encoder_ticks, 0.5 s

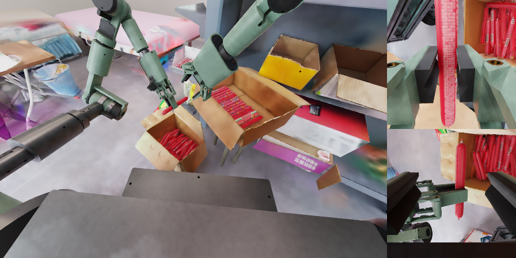R joints 55 86 -38 -91 132 27 123, 516 54 590, 37 49 -79, -49 -62 -61, 59. L joints 14 86 -74 -77 -86 123 136, 511 129 509, -35 -44 -83, 50 66 -56, 15. Torso joints 0. Base. Head 5 52. Camera 108 5 876, 61 6 -79, 9 -100 0
2677,3024,1612,1018,3552,2351,3443,59,2203,3026,1204,1168,1071,3452,3597,15,0,0,0,2048,2105,2639

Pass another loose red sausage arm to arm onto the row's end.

2679,3031,1607,1014,3546,2337,3451,59,2172,3023,1164,1189,1037,3461,3576,11,0,0,0,2048,2103,2637
